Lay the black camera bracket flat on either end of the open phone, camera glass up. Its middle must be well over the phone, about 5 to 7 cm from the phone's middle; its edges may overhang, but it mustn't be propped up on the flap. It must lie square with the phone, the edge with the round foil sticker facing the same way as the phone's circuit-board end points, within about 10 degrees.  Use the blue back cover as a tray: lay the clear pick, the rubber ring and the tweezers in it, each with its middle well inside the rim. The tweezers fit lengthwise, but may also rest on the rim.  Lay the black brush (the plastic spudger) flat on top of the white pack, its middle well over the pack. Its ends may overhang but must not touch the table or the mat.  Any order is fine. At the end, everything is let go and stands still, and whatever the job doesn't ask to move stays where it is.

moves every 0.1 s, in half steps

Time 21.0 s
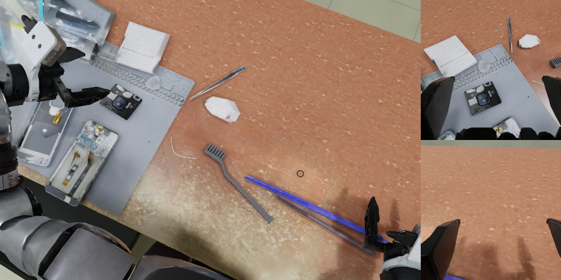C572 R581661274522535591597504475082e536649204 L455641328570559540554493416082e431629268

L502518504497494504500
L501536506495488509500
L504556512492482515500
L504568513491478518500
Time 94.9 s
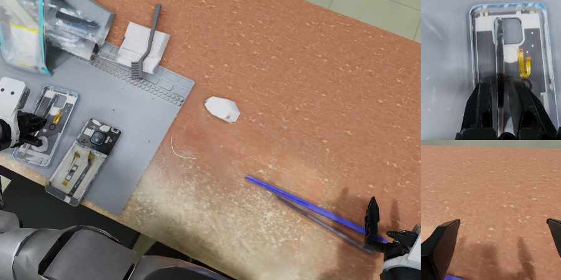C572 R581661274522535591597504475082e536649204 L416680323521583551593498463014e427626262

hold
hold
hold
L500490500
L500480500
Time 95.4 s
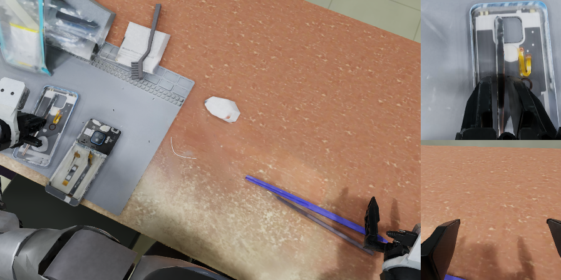C572 R581661274522535591597504475082e536649204 L416680322521584551593498463014e427625262

L501454497
L500430500
L501422497
L503424496
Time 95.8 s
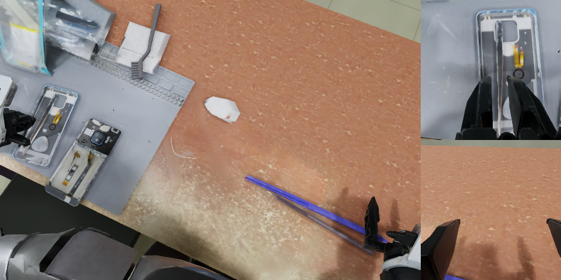C572 R581661274522535591597504475082e536649204 L415670320520584550593499464014e424620258

L504448500
L505470506
L504486509
L503492505
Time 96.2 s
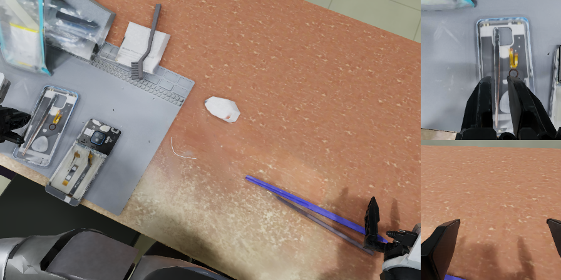C572 R581661274522535591597504475082e536649204 L415666320521584551593498464014e423618257

L503492505
L503492505
L502494504
L501496502
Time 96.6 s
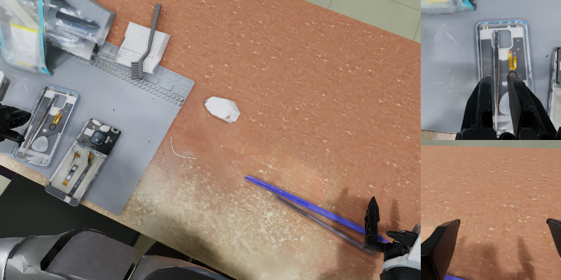C572 R581661274522535591597504475082e536649204 L415665320522583551593498463014e423618257

hold
hold
hold
hold
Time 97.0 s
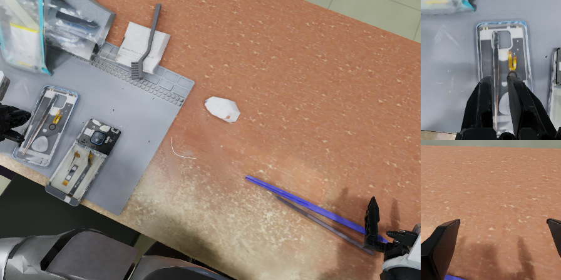C572 R581661274522535591597504475082e536649204 L415665320522583551593498463014e423618257

hold
hold
hold
hold
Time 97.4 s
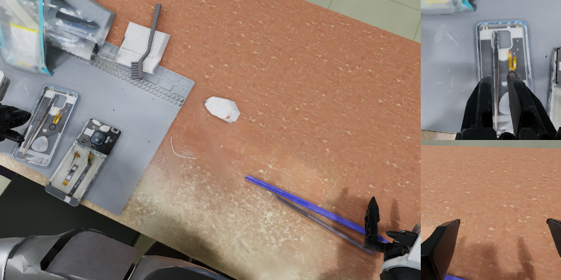C572 R581661274522535591597504475082e536649204 L415665320522583551593498463014e423618257

hold
hold
hold
hold
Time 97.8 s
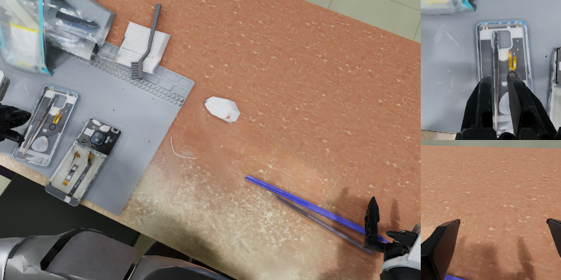C572 R581661274522535591597504475082e536649204 L415665320522583551593498463014e423618257

done
